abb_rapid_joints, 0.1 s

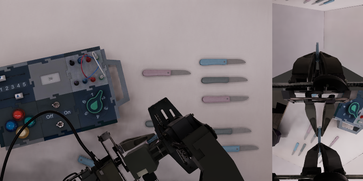R joints 31 -8 29 -2 70 -87, 256 -143 217, 1 0 -100, 87 50 1, 1. L joints -60 23 52 0 -75 0, 238 -112 194, 50 -86 -1, 86 50 -1, 8. Camera 301 -4 844, 8 -11 -99, -4 -99 11
T_ROB_R: MoveAbsJ [31.1,-8.5,28.6,-2.1,69.8,-87.2], vmax, fine, tool0;
T_ROB_R: g_MoveTo 1.3;
T_ROB_L: MoveAbsJ [-59.6,23.2,52.0,0.4,-75.2,0.4], vmax, fine, tool0;
T_ROB_L: g_MoveTo 8.4;

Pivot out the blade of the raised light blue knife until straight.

T_ROB_R: MoveAbsJ [31.4,-9.7,28.9,-1.9,70.1,-86.9], vmax, fine, tool0;
T_ROB_R: g_MoveTo 0.0;
T_ROB_L: MoveAbsJ [-59.5,23.3,51.7,0.7,-75.7,0.4], vmax, fine, tool0;
T_ROB_L: g_MoveTo 0.0;
